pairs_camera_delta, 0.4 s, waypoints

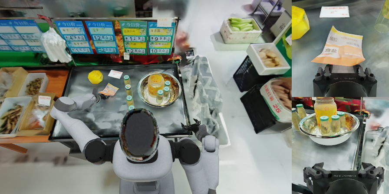R 319 183 1232, -24 -35 91, 95 -28 15, 102. L -384 -15 1549, 22 -13 97, 95 26 -18, 57. Camera 1324, -2 -52 -85

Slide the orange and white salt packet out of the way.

L: position x=-8 y=+8 z=-24 rotation rx=+0.0 ry=+0.0 rz=+0.1 grip=-1
